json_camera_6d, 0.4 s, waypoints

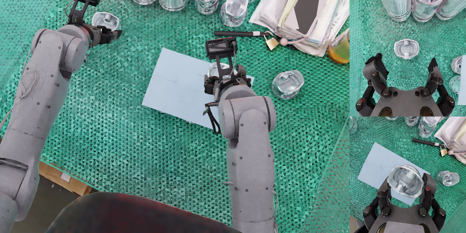R 120 -103 963, -9 -43 90, 99 -15 2, 76. L -207 -249 1050, 19 -43 88, 95 30 -6, 107. Camera 1075, 0 -19 -98
{"right": {"position": [0.120, -0.103, 0.963], "rotation": [-0.121, -0.891, -0.437, 0.989, -0.146, 0.024], "gripper": 0.076}, "left": {"position": [-0.207, -0.249, 1.050], "rotation": [0.239, -0.854, -0.462, 0.953, 0.298, -0.057], "gripper": 0.107}}

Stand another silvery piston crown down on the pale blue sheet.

{"right": {"position": [0.084, -0.110, 0.961], "rotation": [-0.179, -0.878, -0.444, 0.975, -0.220, 0.040], "gripper": 0.040}, "left": {"position": [-0.207, -0.249, 1.051], "rotation": [0.239, -0.854, -0.462, 0.954, 0.295, -0.052], "gripper": 0.108}}
